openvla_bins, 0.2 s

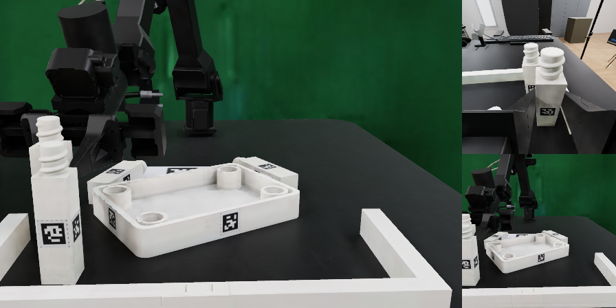R -170 16 497, -4 57 -82, -100 -2 4, 26. Camera 230, 1 -96 -26

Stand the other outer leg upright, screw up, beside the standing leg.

128 129 129 127 128 128 54
